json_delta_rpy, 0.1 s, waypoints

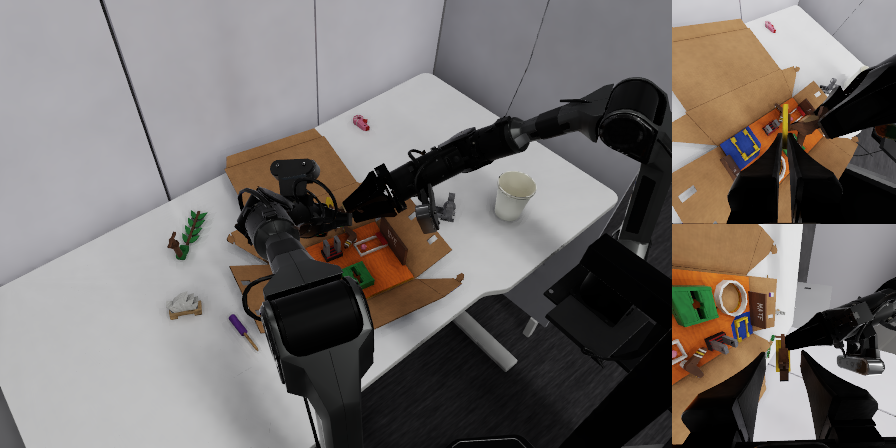R 345 8 170, 30 87 -39, -1 41 91, 43. L 367 62 160, 24 -63 -74, -75 -60 27, 5. Camera -128 424 879, 51 -40 -76, -62 -79 0

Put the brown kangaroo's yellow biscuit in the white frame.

{"right": {"position": {"x": 4.2, "y": 8.8, "z": -2.8}, "rotation": {"roll": -0.2, "pitch": -0.5, "yaw": -0.4}}, "left": {"position": {"x": 0.1, "y": 0.0, "z": 0.1}, "rotation": {"roll": 0.3, "pitch": 0.6, "yaw": 0.6}, "grip": 0.00}}
